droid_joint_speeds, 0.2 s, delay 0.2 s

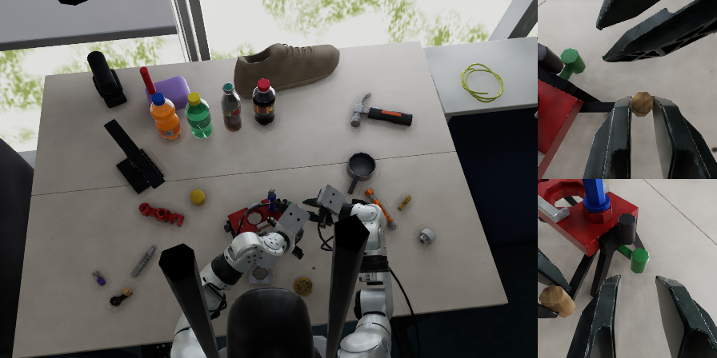R joints -38 -23 -5 18 -8 26 74, 367 -99 72, 40 78 -49, 89 -46 0, 24. L joints -58 9 -34 1 -70 73 41, 314 -76 73, 51 -48 -72, -68 -73 0, 13. Camera -27 12 1047, 44 -3 -90, -8 -100 -1

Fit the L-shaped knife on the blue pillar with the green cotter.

[0.00, 0.00, 0.00, 0.00, 0.00, 0.00, 0.00, 0.70, -0.02, -0.01, 0.03, 0.03, -0.02, 0.01, 0.01, 0.70]
